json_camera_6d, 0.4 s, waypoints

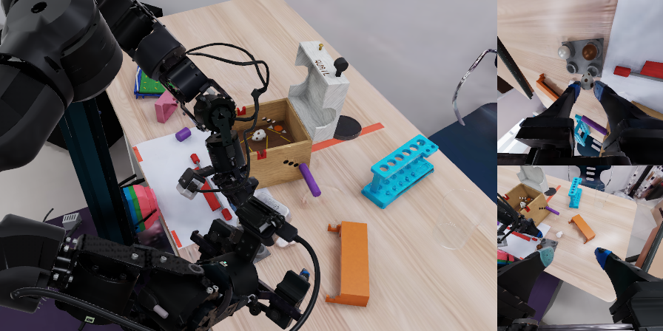R 40 119 646, 53 -5 85, 76 48 -45, 69. L -9 89 910, 25 90 36, -36 -26 90, 22. Camera 771, 0 -69 -73
{"right": {"position": [0.040, 0.119, 0.646], "rotation": [0.381, -0.878, -0.289, 0.758, 0.476, -0.446], "gripper": 0.069}, "left": {"position": [-0.009, 0.089, 0.910], "rotation": [-0.901, 0.351, -0.254, -0.355, -0.264, 0.897], "gripper": 0.022}}

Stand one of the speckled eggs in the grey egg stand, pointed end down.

{"right": {"position": [0.040, 0.119, 0.646], "rotation": [0.380, -0.879, -0.288, 0.758, 0.474, -0.447], "gripper": 0.070}, "left": {"position": [-0.006, 0.094, 0.908], "rotation": [-0.912, 0.339, -0.230, -0.334, -0.288, 0.898], "gripper": 0.019}}
